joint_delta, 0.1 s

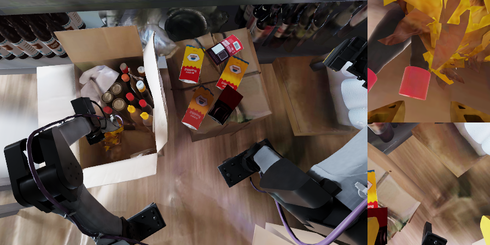R joints -71 70 90 -83 -3 -6, 89 -460 640, 20 -41 -89, -90 -43 -1, 93. L joints -6 133 69 -16 -21 88, 409 248 242, 21 34 -92, -98 7 -20, 37. Camera 97 -30 1026, 20 -10 -97, -49 -87 -1

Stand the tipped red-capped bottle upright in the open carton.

L512531521532510512499
